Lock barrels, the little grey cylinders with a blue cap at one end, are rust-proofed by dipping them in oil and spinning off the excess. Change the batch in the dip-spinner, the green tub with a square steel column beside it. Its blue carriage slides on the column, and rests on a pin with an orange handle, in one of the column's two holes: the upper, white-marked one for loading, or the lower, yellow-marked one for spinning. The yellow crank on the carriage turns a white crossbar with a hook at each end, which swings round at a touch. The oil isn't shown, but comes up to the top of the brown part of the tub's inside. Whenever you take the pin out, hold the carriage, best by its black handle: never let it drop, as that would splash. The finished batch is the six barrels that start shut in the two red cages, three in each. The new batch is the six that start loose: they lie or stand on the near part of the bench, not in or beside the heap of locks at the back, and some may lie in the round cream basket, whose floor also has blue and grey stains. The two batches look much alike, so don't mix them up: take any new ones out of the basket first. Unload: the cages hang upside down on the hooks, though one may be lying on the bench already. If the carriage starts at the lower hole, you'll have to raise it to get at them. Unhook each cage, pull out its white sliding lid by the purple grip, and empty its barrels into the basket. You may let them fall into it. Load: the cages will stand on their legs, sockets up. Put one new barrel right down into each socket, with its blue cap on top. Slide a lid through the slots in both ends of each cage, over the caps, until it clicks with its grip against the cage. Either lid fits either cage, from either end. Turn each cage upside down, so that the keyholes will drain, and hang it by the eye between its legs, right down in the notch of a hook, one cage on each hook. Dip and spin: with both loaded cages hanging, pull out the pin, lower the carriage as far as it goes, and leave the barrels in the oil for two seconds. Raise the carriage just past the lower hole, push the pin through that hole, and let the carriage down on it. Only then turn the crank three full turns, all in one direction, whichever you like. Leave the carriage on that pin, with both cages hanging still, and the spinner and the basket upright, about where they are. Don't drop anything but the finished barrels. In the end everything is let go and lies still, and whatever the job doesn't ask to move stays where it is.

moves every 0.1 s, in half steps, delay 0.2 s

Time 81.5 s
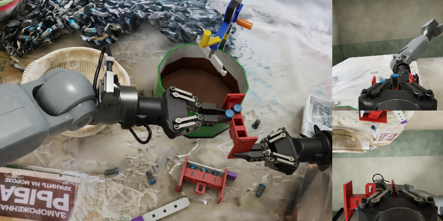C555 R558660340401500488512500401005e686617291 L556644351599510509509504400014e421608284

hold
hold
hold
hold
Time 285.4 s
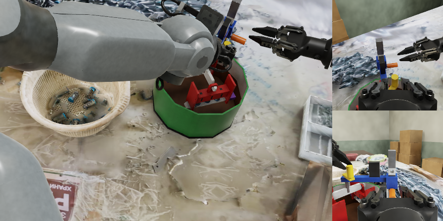C555 R582666430410519539540499592030e668638310 L562658408548558566581499442029e459573318

L505510505
L505508505
L503508505
L503510505
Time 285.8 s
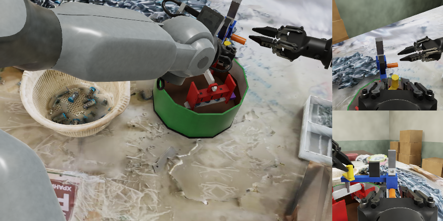C555 R582666430410519539540499592030e668638310 L563659409548558566581499442029e460574319

L503510505
L503508503
L502504501500500500471
L502502499500500500471
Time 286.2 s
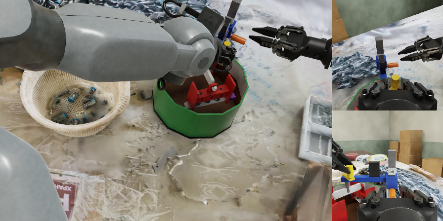C555 R582666430410519539540499592030e668638310 L563661410548558566581499442029e461574320

L501504498500500500481
L500504500500500500484
L500504500500500500484
L501504498500500500484
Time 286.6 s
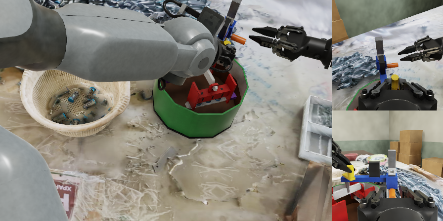C555 R582666430410519539540499592030e668638310 L564661410548558566581499442017e461574320

hold
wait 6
L504502487
L507502475
L507502475
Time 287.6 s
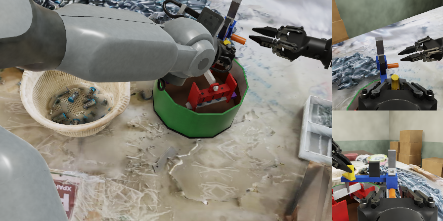C555 R582666430410519539540499592030e668638310 L564661410548557567582499442017e461575320

L499502475
L491502473
L487502472
L483502472
